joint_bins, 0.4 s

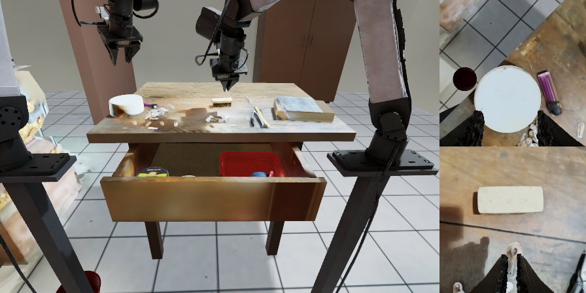R joints 55 115 89 -44 23 42, 313 -66 86, 50 2 -87, 13 -99 5, 10. L joints -36 101 90 -72 -26 -75, 327 255 164, 35 30 -89, 64 -77 -1, 40. Camera -411 -3 286, 86 -6 -50, -5 -100 2

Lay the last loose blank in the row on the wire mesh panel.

107 92 80 147 119 108 13 114 182 176 104 125 68 109
